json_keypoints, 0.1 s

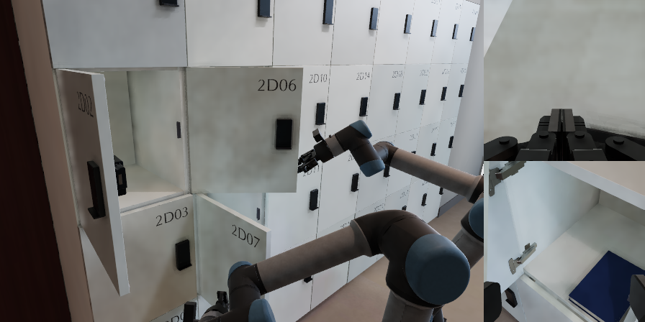R 435 51 492, 63 53 -57, 64 -77 1, 85. L 286 497 203, 60 -67 -43, 29 -32 90, 1. Camera -333 959 888, 73 -62 -30, -65 -76 0
{"right": {"points": [358.8, -12.1, 559.7, 401.1, 91.3, 491.2, 468.5, 10.9, 491.9]}, "left": {"points": [213.3, 577.5, 254.5, 288.7, 493.2, 212.9, 282.6, 499.9, 193.8]}}

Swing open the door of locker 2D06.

{"right": {"points": [298.9, 37.3, 559.9, 350.0, 137.2, 492.4, 410.5, 51.6, 492.9]}, "left": {"points": [213.3, 577.4, 254.5, 288.5, 493.3, 212.4, 282.8, 499.7, 194.3]}}
